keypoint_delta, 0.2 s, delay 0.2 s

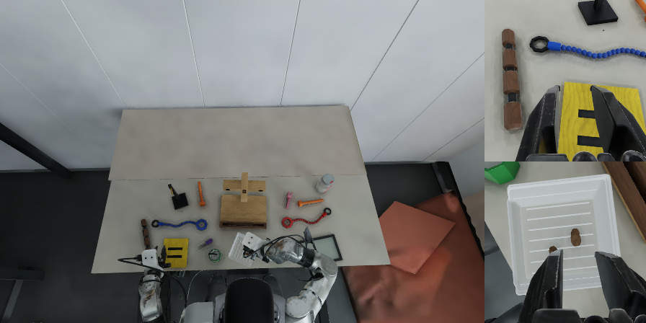R 44 1042 141, -46 85 25, 47 0 88, 25. L -304 1030 136, -7 54 84, 99 -3 10, 22. Camera 1104, 1 90 44, 100 -1 0

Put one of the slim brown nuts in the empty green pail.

R500499500502501505498501497 L474514497462507495473505484
